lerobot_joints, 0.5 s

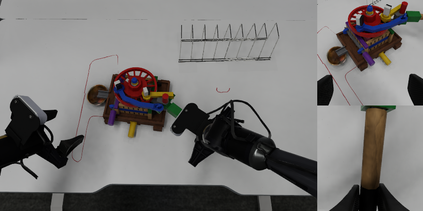R joints 42 92 -48 -22 42 7, 251 -128 97, 32 -1 -95, 77 -58 27, 20. L joints 10 52 -28 -56 50 83, 229 210 210, 57 -52 -64, -67 -74 1, 85. Camera -7 -10 853, 42 1 -91, 2 -100 -1
{"right_j1.pos": 42.0, "right_j2.pos": 91.7, "right_j3.pos": -48.4, "right_j4.pos": -22.3, "right_j5.pos": 42.4, "right_j6.pos": 6.7, "right_grip.pos": 20, "left_j1.pos": 10.1, "left_j2.pos": 52.0, "left_j3.pos": -28.0, "left_j4.pos": -55.9, "left_j5.pos": 50.0, "left_j6.pos": 82.7, "left_grip.pos": 84}

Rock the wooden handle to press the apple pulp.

{"right_j1.pos": 22.9, "right_j2.pos": 94.2, "right_j3.pos": -51.9, "right_j4.pos": -6.9, "right_j5.pos": 34.8, "right_j6.pos": -47.3, "right_grip.pos": 20, "left_j1.pos": 10.1, "left_j2.pos": 52.0, "left_j3.pos": -28.0, "left_j4.pos": -55.9, "left_j5.pos": 50.0, "left_j6.pos": 82.7, "left_grip.pos": 85}
